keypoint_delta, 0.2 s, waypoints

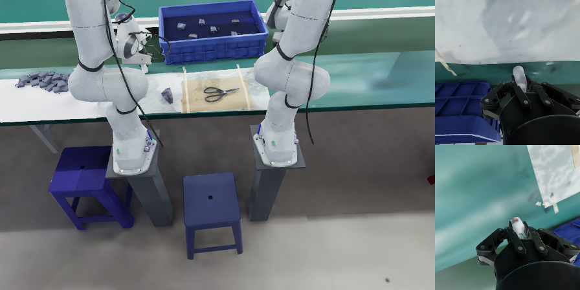R 341 880 1224, -1 100 0, -93 -1 38, 33. L -405 890 1194, -3 94 34, -100 -1 -5, 32. Camera 934, -1 80 59, 100 1 0

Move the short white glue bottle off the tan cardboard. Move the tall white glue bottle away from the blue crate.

R502516503473500512534501488 L500500500531500502468500499
